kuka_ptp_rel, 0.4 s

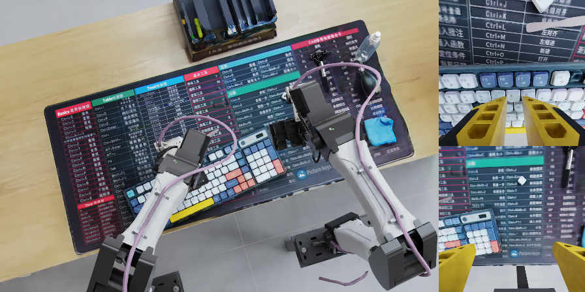R joints 8 74 61 -59 3 8, 271 -219 141, 31 0 -95, 0 -100 0, 94. L joints -38 97 61 -50 -4 -46, 243 72 40, 10 1 -100, 14 -99 0, 19. Camera 53 43 1223, 21 -7 -98, -28 -96 0

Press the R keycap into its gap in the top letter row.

L: PTP_REL {A1 3.48, A2 8.67, A3 13.70, A4 -8.44, A5 2.11, A6 -8.23}
L: GRIP(19.4)
